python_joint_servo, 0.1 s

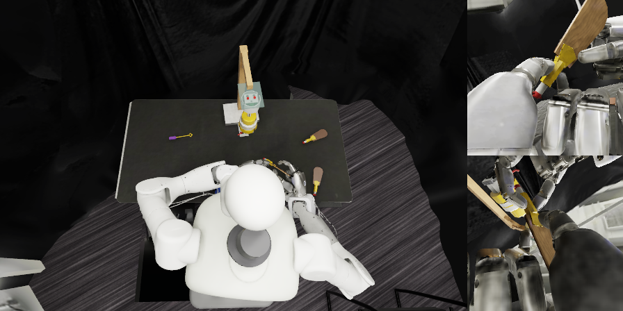R joints -20 -48 69 112 -89 -40 27, 356 -127 211, 50 87 -1, -80 46 -38, 25, tips -41 -84 199, -38 -116 199, -17 -80 100, 3 -81 93, 21 -87 83. L joints 43 -33 10 92 27 8 -12, 376 -95 203, 16 -81 56, -1 -57 -82, 12, tips -31 92 193, -31 113 195, -13 80 100, 8 81 93, 26 87 83. Camera 1 43 1275, 35 2 -94, 9 -100 1
right.servo_j([-0.354, -0.838, 1.207, 1.949, -1.562, -0.702, 0.464])
right.gripper.move(0.025)
right.move_thumb(-0.041, -0.084, 0.199)
right.move_index(-0.038, -0.116, 0.199)
right.move_middle(-0.017, -0.080, 0.100)
right.move_ring(0.003, -0.081, 0.093)
right.move_little(0.021, -0.087, 0.083)
left.servo_j([0.743, -0.570, 0.169, 1.606, 0.466, 0.135, -0.215])
left.gripper.move(0.012)
left.move_thumb(-0.031, 0.092, 0.193)
left.move_index(-0.031, 0.113, 0.195)
left.move_middle(-0.013, 0.080, 0.100)
left.move_ring(0.008, 0.081, 0.093)
left.move_little(0.026, 0.087, 0.083)

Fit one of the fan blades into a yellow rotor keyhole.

right.servo_j([-0.342, -0.835, 1.200, 1.954, -1.572, -0.699, 0.447])
right.gripper.move(0.026)
left.gripper.move(0.000)
